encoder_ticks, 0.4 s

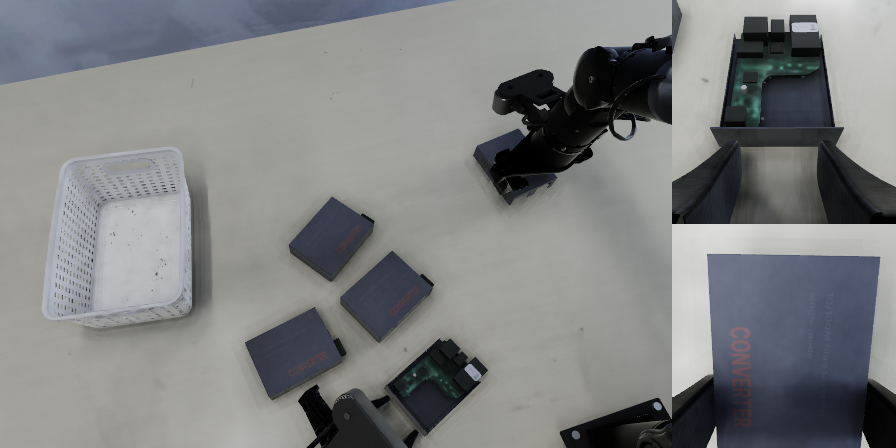R joints -5 112 -65 5 42 -21, 372 -336 40, 15 2 -99, 18 -98 1, 74. L joints -82 109 -26 -18 -44 3, 108 -57 20, 34 -74 -58, -91 -42 0, 40. Camera 66 21 620, 45 -12 -88, -25 -97 0
1988,3322,1307,2105,2521,1811,74,1117,3286,1756,1839,1549,2087,40

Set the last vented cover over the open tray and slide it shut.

2096,3049,1557,2139,2496,1426,62,1117,3286,1756,1839,1549,2087,40
